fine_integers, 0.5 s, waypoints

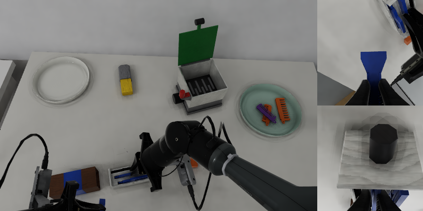R 268 105 38, -17 55 -82, -96 -30 0, 10. L 154 167 111, 31 -69 -65, 82 -14 55, 12. Camera 89 31 688, 50 4 -86, 7 -100 0
26785,10491,3837,-21664,15966,6864,962,15353,16745,11140,18929,12752,-1783,1159

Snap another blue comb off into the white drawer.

26465,10977,7606,-20588,16303,7167,3570,16885,17215,13373,20416,10280,342,0
